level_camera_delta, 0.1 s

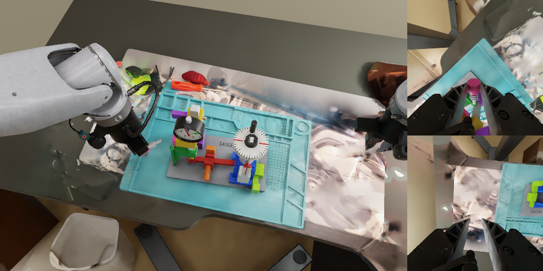R 367 621 306, 1 100 2, -99 0 16, 21. L -135 661 325, 24 97 -8, -57 20 80, 22. Camera 790, 0 88 48, 100 0 0

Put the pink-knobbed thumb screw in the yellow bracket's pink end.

R500500500500500500501 L498488512501518499478
